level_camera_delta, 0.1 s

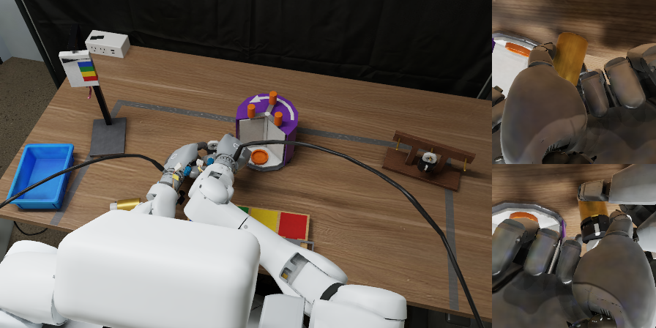R -82 1024 769, -36 83 44, -75 2 -66, 53, tips -26 -125 246, -22 -190 246, -3 -139 141, 17 -141 135, 35 -148 125. L -86 1071 774, 61 74 27, -41 0 91, 35, tips -61 144 223, -63 194 226, -30 149 127, -9 151 124, 10 157 116. Camera 1093, 0 81 58, 100 0 0

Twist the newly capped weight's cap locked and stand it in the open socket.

R511471490502500500502t500500500i500500500 L500500500500500500465t500500500i500500500
